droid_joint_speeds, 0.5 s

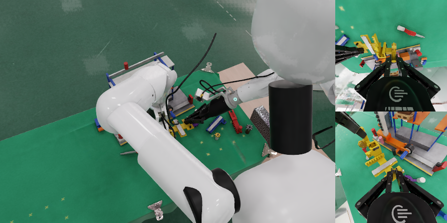R joints 87 -56 -109 60 -30 -20 19, 489 -32 81, 34 62 -71, 74 -64 -20, 10. L joints -108 74 98 -72 106 69 37, 497 120 149, 24 -2 -97, 13 99 1, 16. Camera -133 351 1196, 52 -24 -82, -42 -91 0

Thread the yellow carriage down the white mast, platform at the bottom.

[0.00, 0.00, 0.00, 0.00, 0.00, 0.00, 0.00, 0.75, 0.00, 0.00, 0.01, 0.01, 0.00, 0.00, 0.00, 1.00]
